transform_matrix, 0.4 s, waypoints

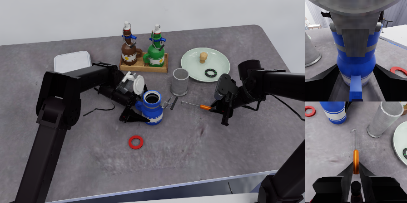R 334 -237 52, 29 47 -83, 90 -43 7, 14. L 356 -24 34, -45 -84 -30, -88 47 0, 74. Camera -117 14 717, 60 -6 -80, -10 -100 0
right matrix: 0.323 0.900 0.294 0.334 0.771 -0.430 0.469 -0.237 0.549 0.075 -0.833 0.052; gripper: 0.014
left matrix: -0.140 -0.883 -0.449 0.356 -0.263 0.470 -0.842 -0.024 0.955 0.000 -0.298 0.034; gripper: 0.074

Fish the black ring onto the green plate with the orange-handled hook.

right matrix: 0.388 0.881 0.271 0.323 0.720 -0.473 0.508 -0.224 0.576 -0.002 -0.818 0.022; gripper: 0.000
left matrix: -0.139 -0.883 -0.448 0.356 -0.263 0.469 -0.843 -0.024 0.955 0.000 -0.298 0.034; gripper: 0.032
